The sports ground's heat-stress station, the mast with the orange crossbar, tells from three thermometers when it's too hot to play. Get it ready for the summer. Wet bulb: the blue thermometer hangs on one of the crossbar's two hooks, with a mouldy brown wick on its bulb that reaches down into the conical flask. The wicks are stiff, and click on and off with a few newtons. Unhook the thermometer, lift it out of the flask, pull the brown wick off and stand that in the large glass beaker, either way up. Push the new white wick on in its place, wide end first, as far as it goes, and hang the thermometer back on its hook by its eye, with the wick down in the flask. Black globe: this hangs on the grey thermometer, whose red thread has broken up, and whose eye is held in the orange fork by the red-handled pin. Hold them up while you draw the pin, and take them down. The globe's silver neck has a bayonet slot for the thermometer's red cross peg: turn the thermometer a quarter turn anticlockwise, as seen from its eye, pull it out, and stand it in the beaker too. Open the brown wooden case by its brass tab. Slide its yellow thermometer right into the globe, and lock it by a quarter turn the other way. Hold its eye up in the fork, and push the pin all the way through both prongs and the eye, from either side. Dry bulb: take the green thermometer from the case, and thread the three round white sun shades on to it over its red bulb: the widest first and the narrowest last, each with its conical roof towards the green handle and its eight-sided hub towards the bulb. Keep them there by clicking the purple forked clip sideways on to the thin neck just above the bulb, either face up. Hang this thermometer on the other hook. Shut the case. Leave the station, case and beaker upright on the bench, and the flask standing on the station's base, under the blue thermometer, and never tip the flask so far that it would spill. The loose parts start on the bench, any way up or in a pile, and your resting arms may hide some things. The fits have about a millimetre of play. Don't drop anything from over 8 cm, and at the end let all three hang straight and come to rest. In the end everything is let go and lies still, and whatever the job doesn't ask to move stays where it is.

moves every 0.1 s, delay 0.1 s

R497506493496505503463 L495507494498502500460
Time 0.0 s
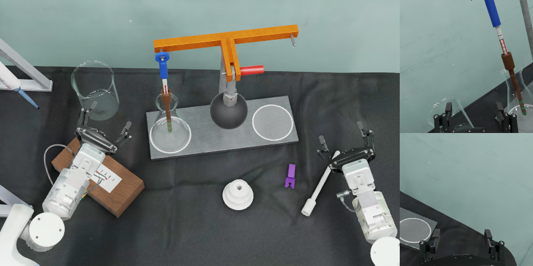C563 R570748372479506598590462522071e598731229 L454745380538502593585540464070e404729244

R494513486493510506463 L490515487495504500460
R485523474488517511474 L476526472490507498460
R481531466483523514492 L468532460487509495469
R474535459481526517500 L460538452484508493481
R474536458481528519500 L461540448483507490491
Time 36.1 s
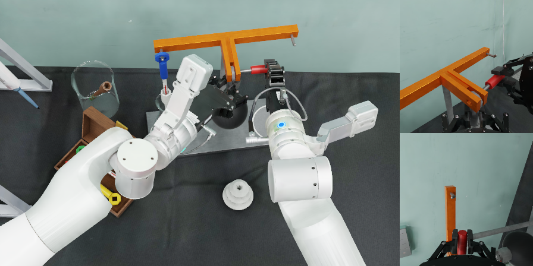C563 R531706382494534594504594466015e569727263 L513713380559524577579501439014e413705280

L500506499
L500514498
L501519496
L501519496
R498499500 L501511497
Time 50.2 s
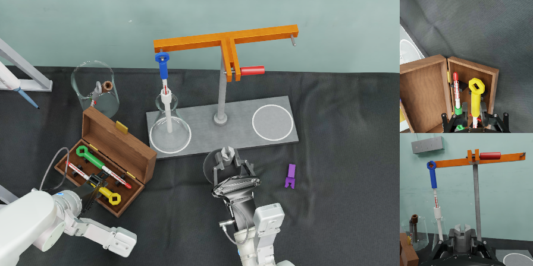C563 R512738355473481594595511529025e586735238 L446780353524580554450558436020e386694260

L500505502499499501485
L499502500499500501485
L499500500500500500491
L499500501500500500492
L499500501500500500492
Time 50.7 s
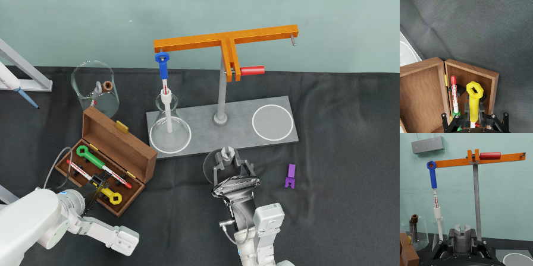C563 R512738355473481594595511529025e586735238 L446781354524581554450557435014e387695261

L499501500500499500492
L499491500
L500481500
L509464500499500492490
L517454499497500485490
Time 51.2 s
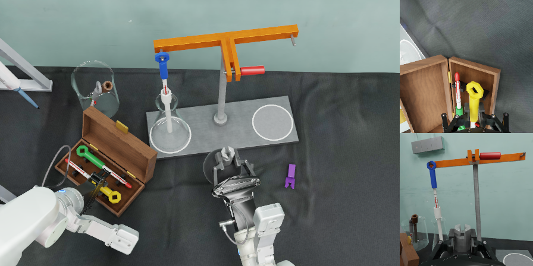C563 R512738355473481594595511529025e586735238 L448775353527581552453558434014e386693260

L522452499496499480490
L525456498495498477490
L533450497494496472490
L539442497492494468490
L542438498493493469490
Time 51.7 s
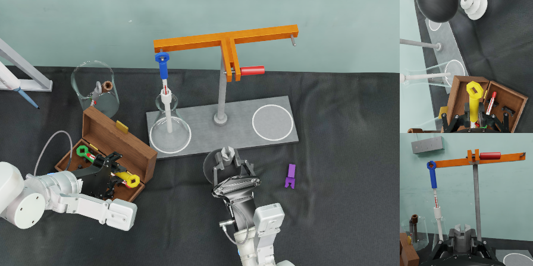C563 R512738355473481594595511529025e586735238 L464750352559566547487565425014e383689256

L541438499494493471490
L543439498494492473490
L543440499494491474490
L548441499495490475490
L549442500495489475490e512519511
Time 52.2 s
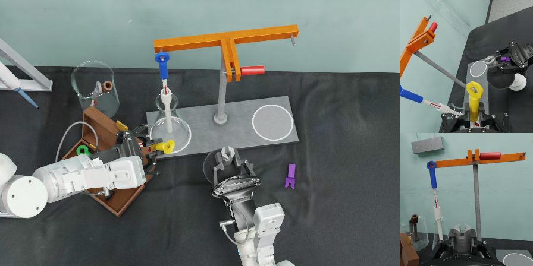C563 R512738355473481594595511529025e586735238 L483722353576539553527555421014e384691257

L554447499493487475490e520528517
L556451500491483474490
L553472497489480478490
L549491496487478481490
L537506494487482487490
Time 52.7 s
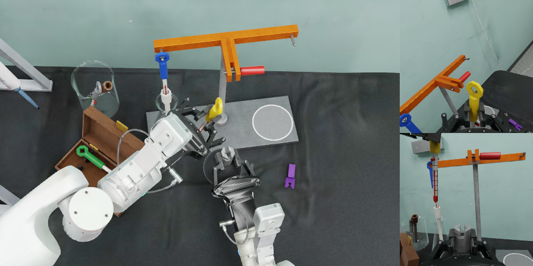C563 R512738355473481594595511529025e586735238 L506701356565517574571524433014e396705266

L527510493490488491490
L512508497495494496490
L507507497
L500507500
L500507500
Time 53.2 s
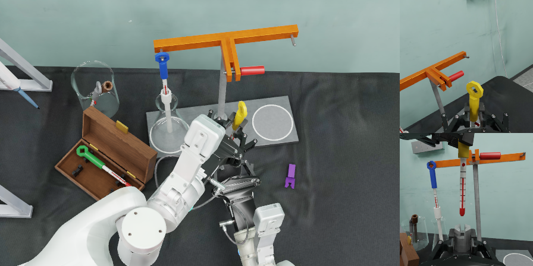C563 R512738355473481594595511529025e586735238 L515704354555519582582509443014e410716271

L500505500
L500503500
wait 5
L499502500499500500490
L499504500498501499490
L499508500
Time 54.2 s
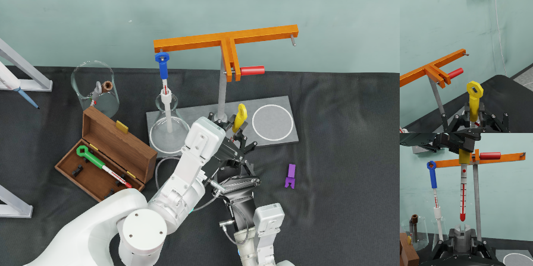C563 R512738355473481594595511529025e586735238 L515706354555520581582508443014e410717270

L497510501
L498515500
L498520500
L497526500
L496531500
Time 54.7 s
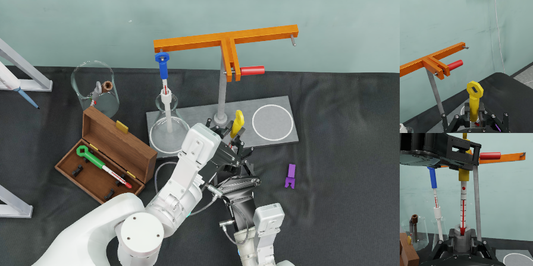C563 R512738355473481594595511529025e586735238 L514714354556520581581507442014e408718267

L496533499
L497533499
L498524499
L498516500
L499511500
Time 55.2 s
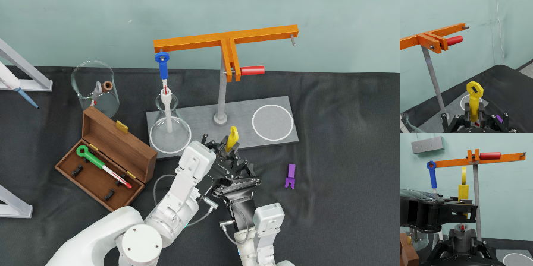C563 R512738355473481594595511529025e586735238 L513726354556520581581507442014e407720263

L499511500
L499507500
L499503500
hold
hold
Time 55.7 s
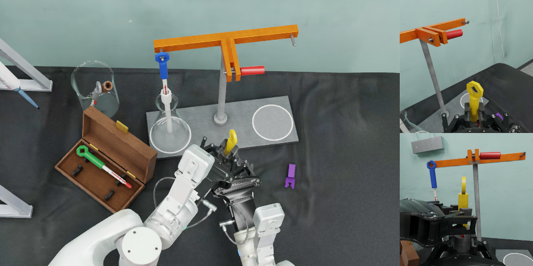C563 R512738355473481594595511529025e587735238 L512728354556520581581507442014e406720263

R500499499500495500490 L500501500499505500490
R500499499501489500490 L500501500499510500490
R500497500503484500490 L500499500498515500490
R501497500503482500490 L499499500498518500490
R501497500503479499490 L499499501498521499490
R501497501504477499490 L499499501498523499490
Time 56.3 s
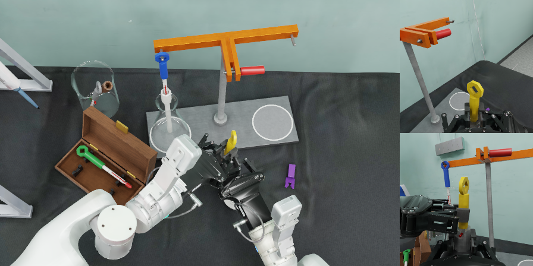C563 R511738354451479585585512552025e592731240 L513729354574522564565505424014e401714264

R501497501504477500490 L499499502498523500490
R501497501504478500490 L499499502497522500490
R502497502504479500490 L500499503497520499490
R502497504503481500490 L500499504498519499490
R502497504503485500490 L501499504499516500490
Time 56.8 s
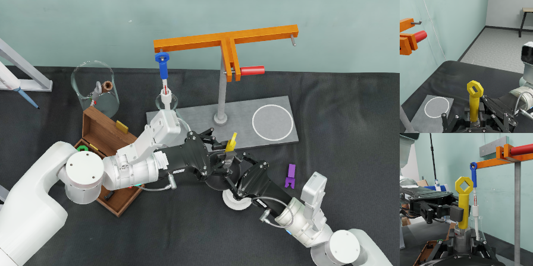C563 R511738352419475554553508584025e594725249 L512729353594523524525499403014e403708272

R502497505502487500490 L501499505499513500490
R501497504501493500490 L501499504500506500490
R501497505 L500499505
R501499501
hold
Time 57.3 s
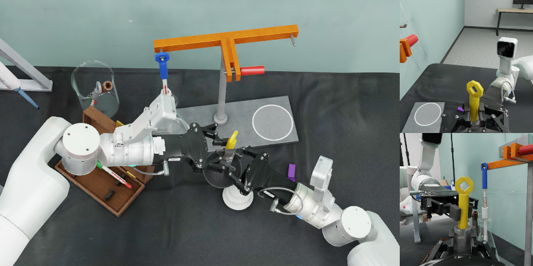C563 R511738353414474544543507590025e590724255 L513729353597523513514499401014e408706277

hold
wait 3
R501499500500500500518
R500499500500500500518
R500501500500500500515
R500503500 L501498499
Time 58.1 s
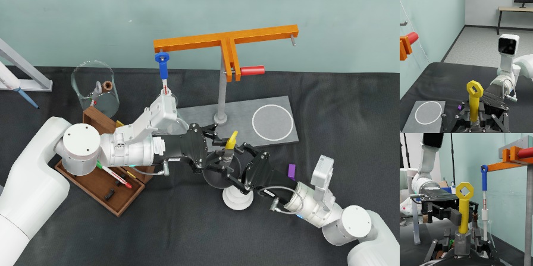C563 R511737353414473544543507590041e590724255 L513729354596523514514499401014e408706277

R500502500 L501498499
L501498500
L501498500
R508504495
R516506491
R523508489
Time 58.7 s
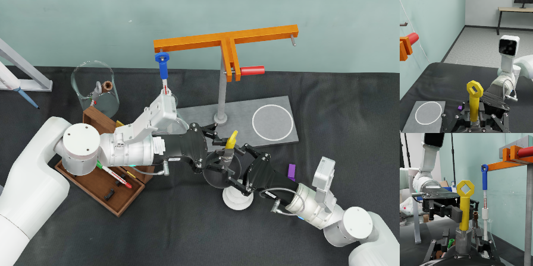C563 R514738352414473543543507590042e592723254 L513729354596523514515499401014e408706277

R524508489
R517498497502502492486 L501498504500498499490
R509488506504504484486 L501497508500496499490
R507475511508504476490 L502497522501487498490
R507470512509504471500 L503497534502479497490
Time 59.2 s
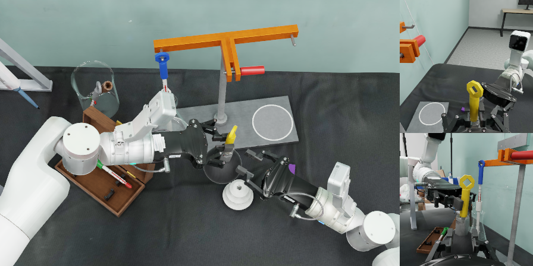C563 R520738351412485546547496588029e600719251 L513728358596522520521499402014e409707277

R509462515512505466500 L502498539503470495490
R508457516514505463500 L501498541503464494490
R507452517515504462500 L503496527502472495490
R506451517515503461500 L506493517501481496490
R505452520514504461500 L504492511500489497490
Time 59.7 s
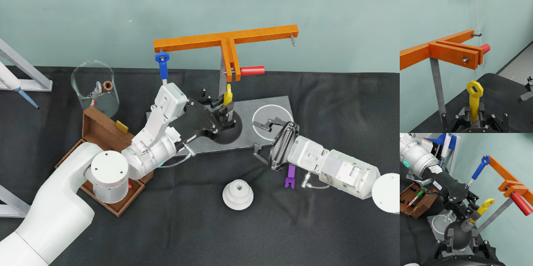C563 R524720360425534556533446578028e612698255 L512725378572512569569500428014e411714273

R503453522514504461500 L504493504500496499490
R500458525512503464500 L502494501
R499463527509503468500 L501493500
R500472524506504475500 L501495500
R500478520505503480500 L500498500
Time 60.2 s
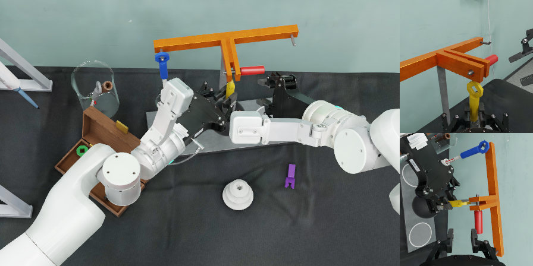C563 R527706371456559568500425566028e608682267 L513723379569512571572499430014e413716274

R500488511502501489500
R499494504501500497500
Re499504501
hold
hold
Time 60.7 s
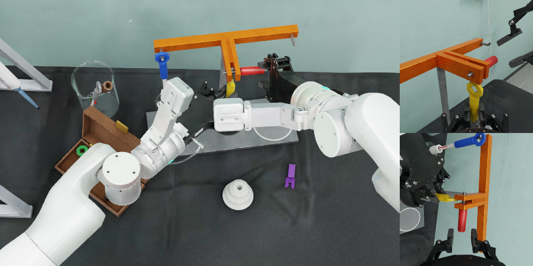C563 R527702375466562571491423563028e604676272 L513723379569512571572499430014e413716274

hold
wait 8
L500498500
L501497500
R496505507 L501497500
R492511514 L500497500
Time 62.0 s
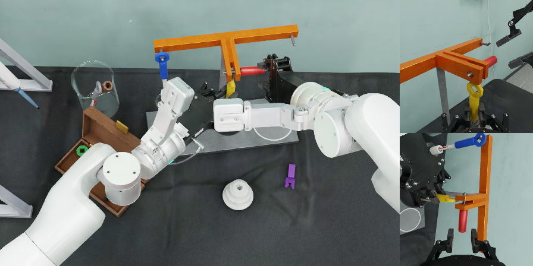C563 R526702375465562571491423563028e603677273 L513722379569512571572499430014e413715274

R492513515 L500494500
R494512513 L500491501
R497506508500501500478 L500492501
R499503503500501500478 L500496500
R501501501500500500486
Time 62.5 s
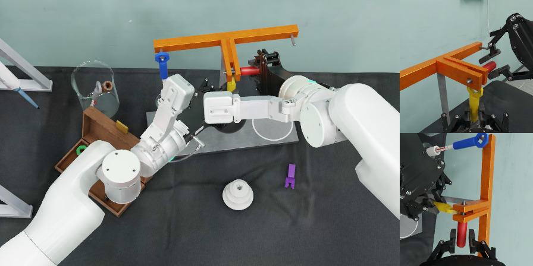C563 R523706380465562571491423563014e599678276 L513720379569512571572499430014e413715274

R501501501500500500493
R501501501500500500493
R502501500500501500493
hold
hold
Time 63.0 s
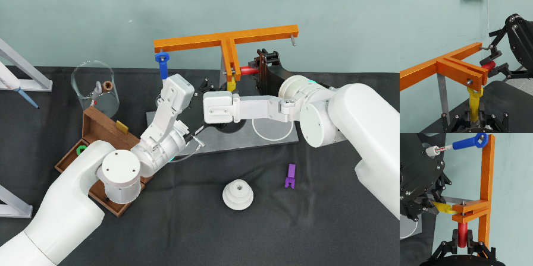C563 R523706381465562571491423563014e599678276 L513720379569512571572499430014e413715274

hold
hold
R507501501
R514501502
R519500503
R520500503
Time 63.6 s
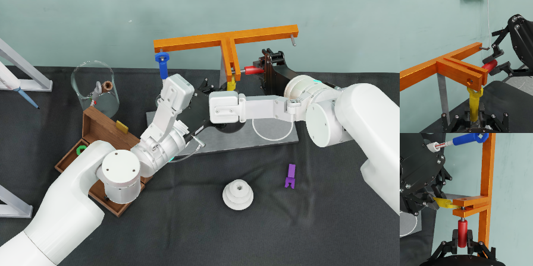C563 R527706381465562571491423563014e600678275 L513720379569512571572499430014e413715274

R512500501
R504500500
L500495500
R499498500 L500491500
R499498500 L500487501
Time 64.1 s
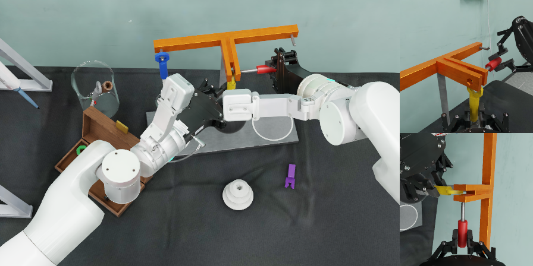C563 R531707382466562571492423563014e602678274 L513719379569512571572499430014e413715274

R499498500 L500487501
R498498500 L500492501
R497498499 L500496500
R492499499
R489499499
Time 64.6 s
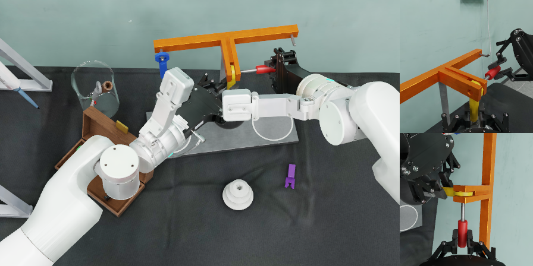C563 R530707381466562571492423563014e601678274 L513716379569512571572499430014e413714275

R487499499
R486500498
R488500498
R487500498
R492500499
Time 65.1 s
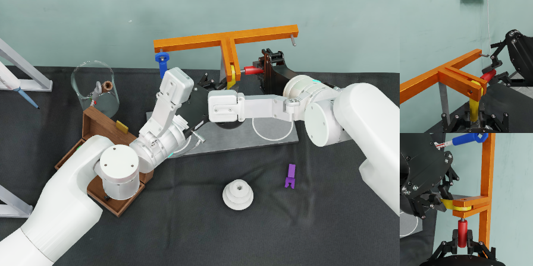C563 R525706381466562571492423564014e599678275 L513716379569512571572499430014e413714275

R496500500
hold
hold
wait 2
R499501500500500500514 L500502500
R500501500500500500513 L500503500
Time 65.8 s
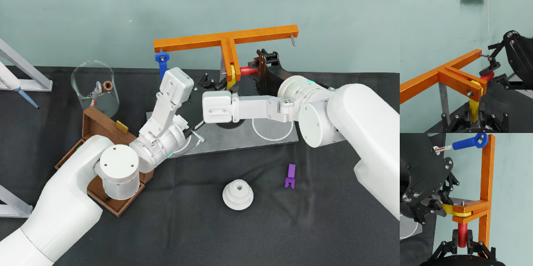C563 R523706380466562571492423563015e599678276 L513715379569512571572499430014e413714275

R500500500500500500510 L500503500500500500517
L500503500500500500517
L500503500500500500514
L500503500
L500503500
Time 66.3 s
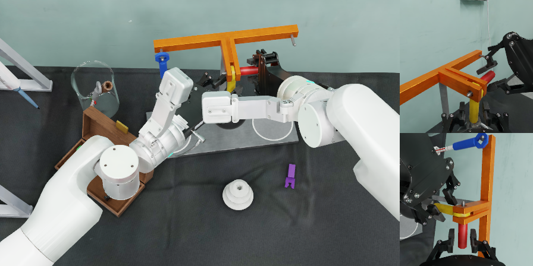C563 R523706380466562571492423563026e599678276 L513715379569511571572499430029e413714275

L500502500
hold
R503495494
R506489487
R509485484 L493499492
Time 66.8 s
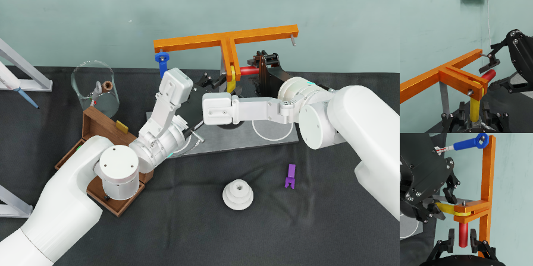C563 R523705379466562570492423563026e599678275 L513716379569511571572499430029e412714274

R509484484 L485498484
R506490491 L478497481
R502495497 L478497480
R501510489499504508528 L476507485501503507493
R500521479497507516528 L474518491503507514493
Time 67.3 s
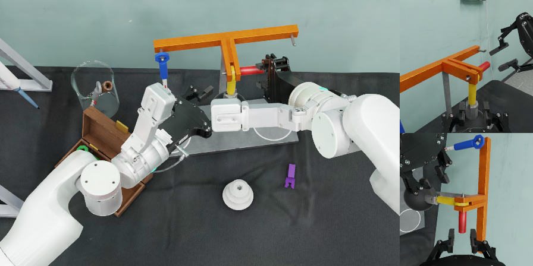C563 R526701373464560572497422563034e605680270 L505716370571513570570502429028e403711268

R501538469494510522519 L465529494505511521495
R500545465493513525500 L458536494505514526500
R499557459491516529500 L447543496506515531500
R497565455490518533500 L442546496508517534500
R496575456489520533500 L440549497508518536500
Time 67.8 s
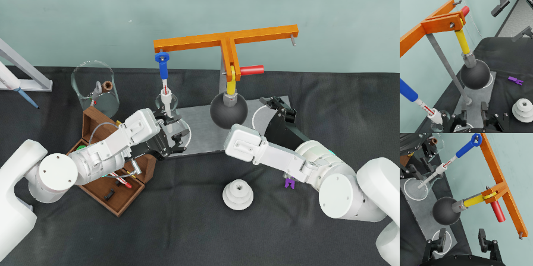C563 R525720358457547577548440564053e609702254 L484736365574543551537537415023e393700266

R494580460488521532500 L441548499508517536500
R490582467488521531500 L442546502507517535500
R489583473489523529500 L443547504507518535500
R492574482491521524500e459546459 L443545508506518534500
R493563488492518521500e460536468 L446545508505519534500
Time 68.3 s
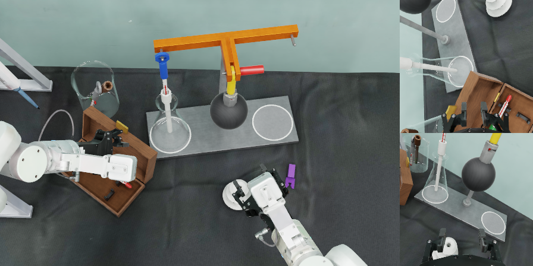C563 R523752346465539585587480545053e602726233 L457760364551577538483553417023e392693268

R497546495495515516500 L462531508504513524500
R497537496496512512500 L478518505502508514500
R498519498498506506500 L484513505502507510500
R498507498499502502500 L483514505502507510500
L491508503501503506500
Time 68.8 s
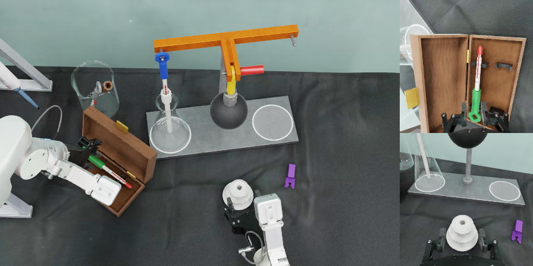C563 R522770344475538589596501527053e589737224 L440774367528590534447544428023e396692273

L498501502
L501498501
L501498500
L501499500
hold
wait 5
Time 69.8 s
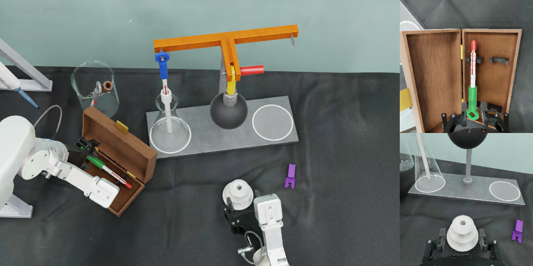C563 R522769344475538589596502527053e589737225 L439775367526590534446543428023e396692274

R498504509501499500500
R496508518502499499500
R495509520
R494506517501499500500
R496502509501499500475
R498501503500499500475
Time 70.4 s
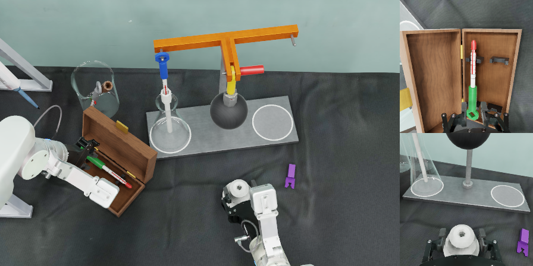C563 R520772351474536590596500527046e586738229 L439775367526590534446543428023e396692274

R498501500500499500482
R499501500500499500489
R499501500500499500489
R499501500500500500489
R506491499
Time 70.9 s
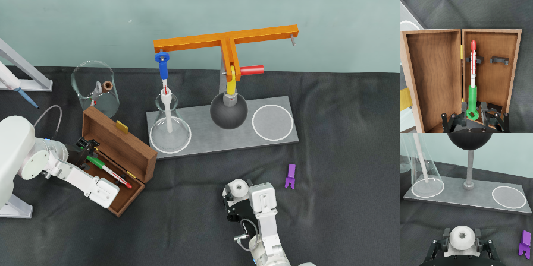C563 R520772352473536589596501528040e587737229 L439775367526590534446543428023e396692274

R512481498
R530482498499500501490
R543489496
R563500493
R572505491499501499490
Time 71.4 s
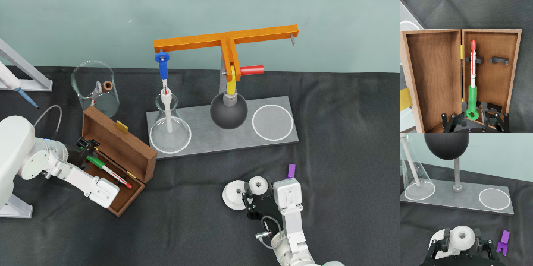C563 R535766350472536589596503529040e596732225 L439775367526590534446543428023e396692274

R578516490499502497490
R575521490500502497490
R560528490
R545527493500500498490
R525527496
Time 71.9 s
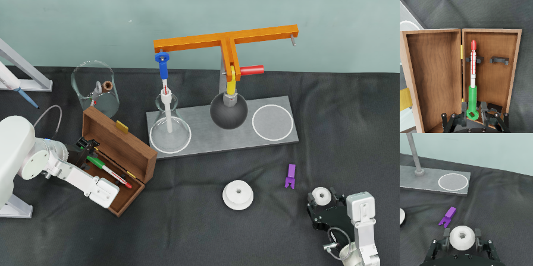C563 R564774347474536589596501528040e608724218 L439775367526590534446543428023e396692274

R516528498
R504520498
R500510499
R499502501500499501515
R499501500500499501515
